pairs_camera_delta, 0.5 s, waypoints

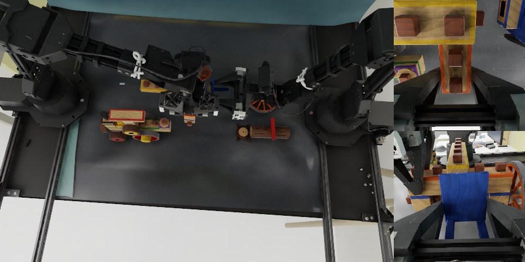R 50 -117 734, -100 -6 2, 7 -96 27, 50. L -20 -53 714, -1 22 98, 100 7 -1, 31. Camera 811, 1 -27 -96

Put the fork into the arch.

R: position x=-4 y=+2 z=-3 rotation rx=+0.3 ry=-0.8 rz=-0.2 grip=-43 | L: rotation rx=-0.1 ry=+0.0 rz=+0.0 grip=-31
